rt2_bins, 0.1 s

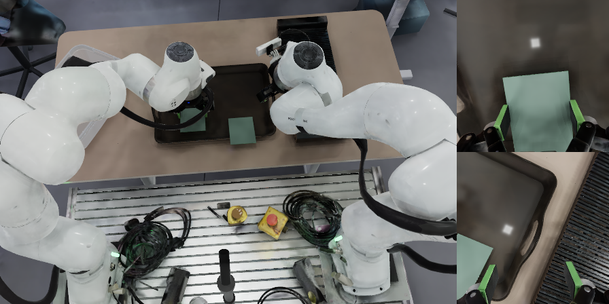R 442 -185 252, 34 10 -93, 45 -89 7, 87. L 429 81 163, 4 0 -100, -1 -100 0, 80. Camera -239 -13 1327, 41 -1 -91, -7 -100 -2

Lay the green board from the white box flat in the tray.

0 120 137 124 127 141 115 2 138 125 125 128 123 128 137
